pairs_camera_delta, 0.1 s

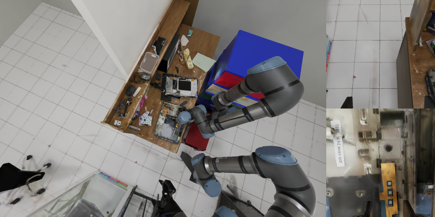R 138 121 965, 0 22 98, 94 34 -8, 42. L -31 397 505, -47 1 88, 39 -90 21, 88. Camera 1020, 1 -22 -98

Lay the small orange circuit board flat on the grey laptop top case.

R: position x=+0 y=-15 z=-72 rotation rx=-0.1 ry=-0.2 rz=+0.1 grip=+1
